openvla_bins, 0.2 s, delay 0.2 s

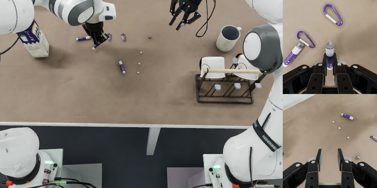R 138 -282 1056, -51 78 37, -74 -61 27, 33. L -197 -230 1149, -6 44 90, 79 56 -23, 12. Camera 998, 1 -40 -91

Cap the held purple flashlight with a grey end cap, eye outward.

128 128 128 128 128 128 94 128 128 131 122 123 131 0
